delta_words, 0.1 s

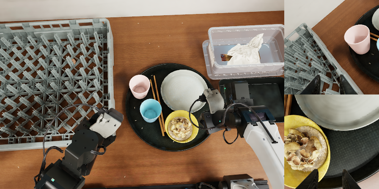R 209 788 216, -31 92 23, 91 22 34, 27. L -113 676 211, 22 41 89, 79 45 -41, 23. Camera 885, 0 93 37, 100 0 0

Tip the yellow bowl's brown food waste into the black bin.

R left 1 up 1 tipaway 0 open 1 L right 0 close 1
